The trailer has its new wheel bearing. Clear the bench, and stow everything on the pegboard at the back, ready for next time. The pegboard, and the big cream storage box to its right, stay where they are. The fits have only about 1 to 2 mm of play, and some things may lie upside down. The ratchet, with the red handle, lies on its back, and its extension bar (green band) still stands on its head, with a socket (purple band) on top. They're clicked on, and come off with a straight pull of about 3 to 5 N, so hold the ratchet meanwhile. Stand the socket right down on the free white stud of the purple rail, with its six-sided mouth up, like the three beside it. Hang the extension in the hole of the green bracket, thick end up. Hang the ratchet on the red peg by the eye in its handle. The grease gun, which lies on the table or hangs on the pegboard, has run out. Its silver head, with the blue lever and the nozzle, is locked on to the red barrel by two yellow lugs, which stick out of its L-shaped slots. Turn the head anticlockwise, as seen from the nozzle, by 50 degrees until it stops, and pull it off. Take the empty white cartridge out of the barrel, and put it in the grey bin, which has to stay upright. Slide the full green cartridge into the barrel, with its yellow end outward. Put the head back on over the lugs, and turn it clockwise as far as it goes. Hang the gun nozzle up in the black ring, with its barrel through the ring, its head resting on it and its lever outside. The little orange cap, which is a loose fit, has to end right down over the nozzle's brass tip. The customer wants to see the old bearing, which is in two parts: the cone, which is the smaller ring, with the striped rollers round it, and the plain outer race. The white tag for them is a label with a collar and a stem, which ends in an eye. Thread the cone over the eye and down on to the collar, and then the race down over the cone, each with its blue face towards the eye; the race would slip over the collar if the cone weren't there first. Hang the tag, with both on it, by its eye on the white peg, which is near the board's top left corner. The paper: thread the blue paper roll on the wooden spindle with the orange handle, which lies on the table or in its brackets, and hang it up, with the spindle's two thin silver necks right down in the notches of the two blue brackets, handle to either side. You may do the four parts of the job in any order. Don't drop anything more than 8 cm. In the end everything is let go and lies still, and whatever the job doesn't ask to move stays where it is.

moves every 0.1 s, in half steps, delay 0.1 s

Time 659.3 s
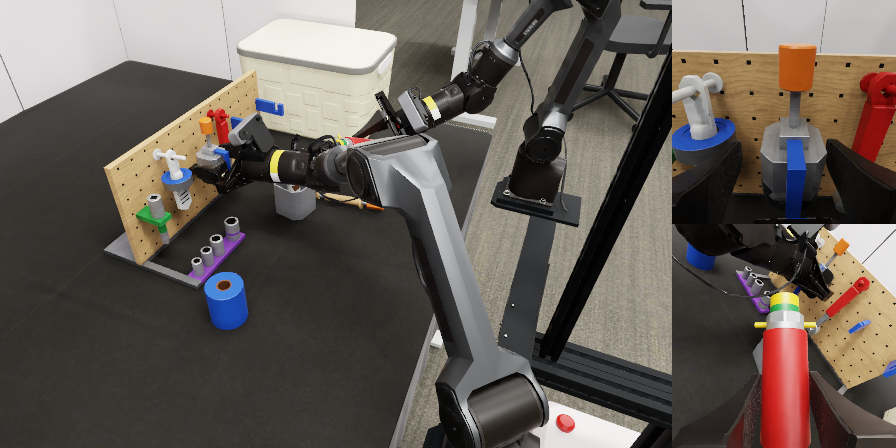C539 R513625457411541481460449577038 L444624445409514538539499592069

L493506506
L499504506500502498482
L506502507500502500482
L506502507500502500460
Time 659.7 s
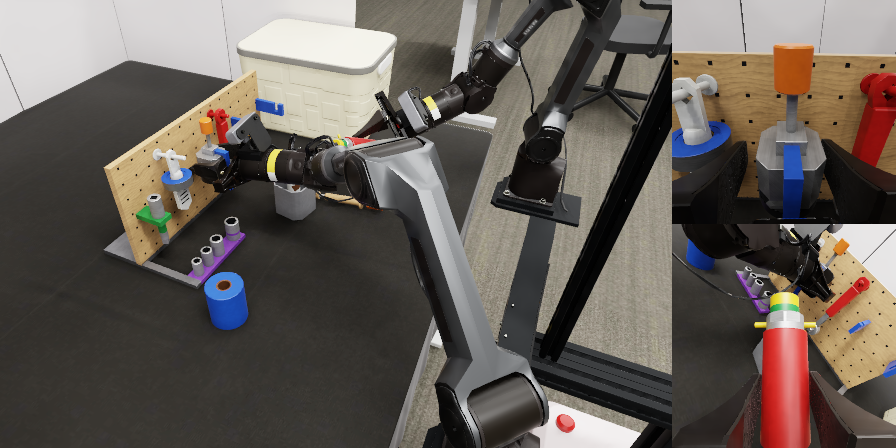C539 R513625457411541481460449577038 L443624446409514539539499592052

L503504503500502498460
L500504502500502498460
L500504502500502498460
L500506502500502498460
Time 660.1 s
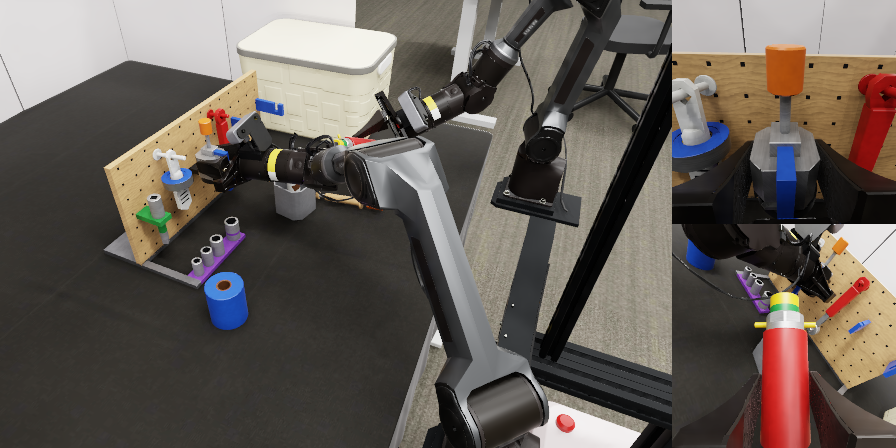C539 R513625457411541481460449577038 L443624446409514539539499592046

L500494502
L500484500
L500464500
L500444500500504498490
R482490492499502504490 L494422501503516495490
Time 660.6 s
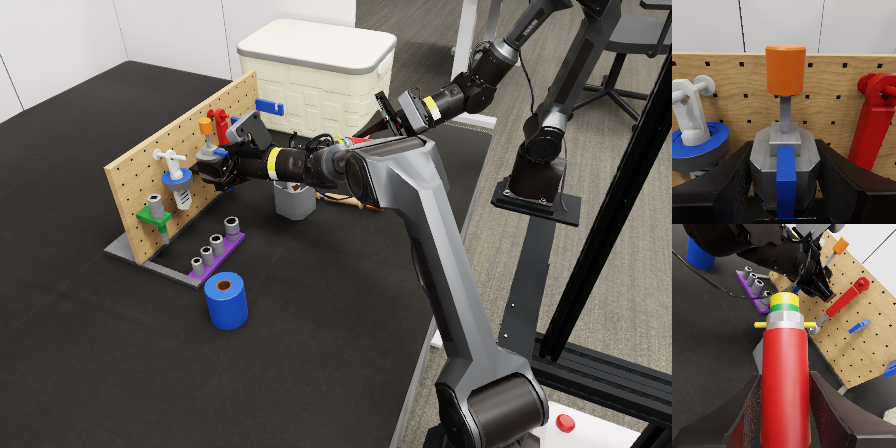C539 R513625457411541481460449577038 L444623447410517539540500592046

R465482484498502509490 L488404501507528494490
R425468471494508518490 L487400491508542484490
R393460460489514523490 L490404476508550475490
R374466448480522521490 L504416458509550463490
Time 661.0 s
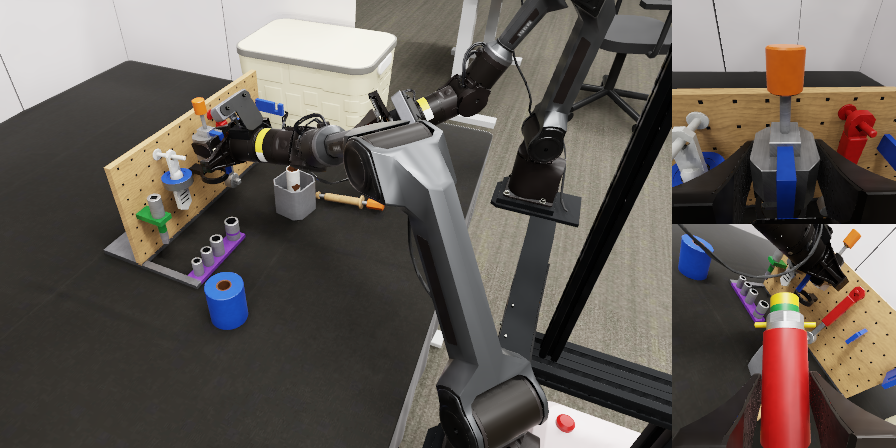C539 R504622453408534482466449579038 L443612446422525557557493582046

R370478441472528519490 L516426447509544453490
R375498426462536513490 L521440433507536445490
R380510414457540509490 L523446424506530441490
R394514402452542508490 L513462417504520439490
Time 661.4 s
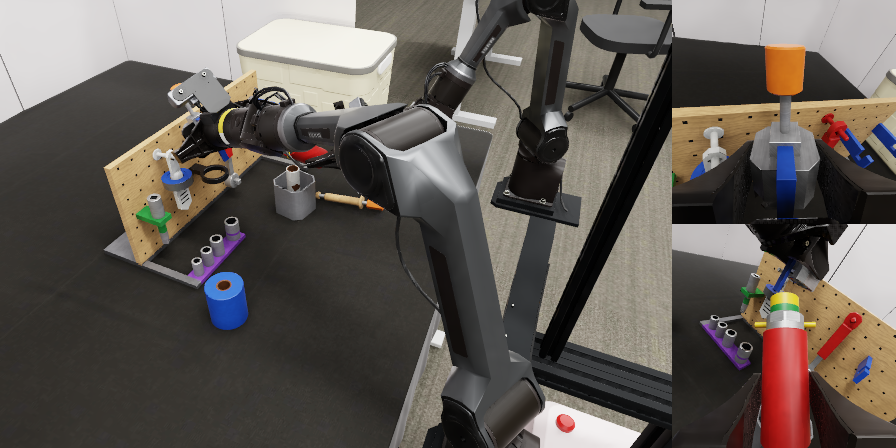C539 R483621441403524494485463592038 L446603437447542574568470566046

R404516396450544508490 L504470415499516445490
R428510398454540507490 L501476430500508457490
R446504404463538507490 L503482444501506469490
R466498430474528504490 L510490467502502485490
